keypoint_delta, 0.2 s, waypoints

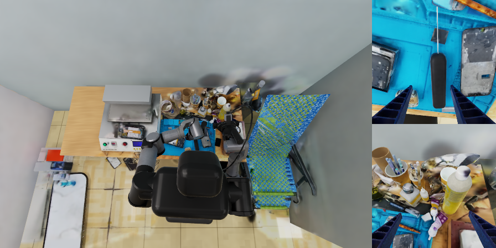R 244 1047 370, -10 57 82, 99 0 12, 103. L 52 1221 260, 0 100 0, 99 0 12, 61. Camera 1288, -1 95 30, 100 1 0

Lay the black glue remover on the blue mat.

L514517502493501500503500496
